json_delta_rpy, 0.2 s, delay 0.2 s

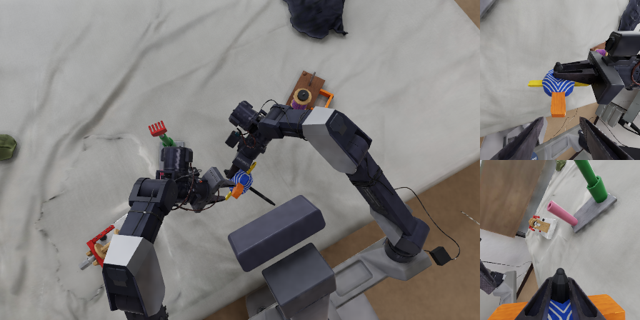R 376 -28 155, -20 75 -63, 46 -50 -74, 20. L 327 10 236, -24 -61 -75, 25 -79 56, 49. Camera 222 29 1070, 19 -11 -98, -50 -87 0

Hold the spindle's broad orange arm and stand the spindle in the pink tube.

{"right": {"grip": 0.00}, "left": {"position": {"x": -2.4, "y": -4.1, "z": -7.1}, "rotation": {"roll": 0.1, "pitch": 0.0, "yaw": 0.0}, "grip": 0.53}}
